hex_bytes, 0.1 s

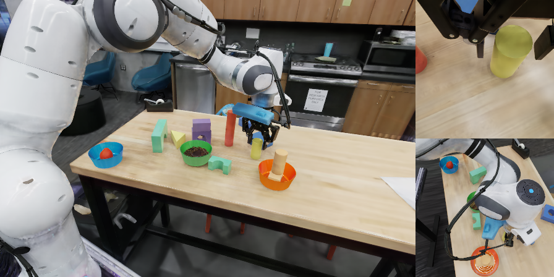R 193 446 727, 0 100 0, 74 0 -67, 62. Camera 505, 1 50 86, 100 -2 0

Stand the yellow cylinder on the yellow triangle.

800800800800800800573
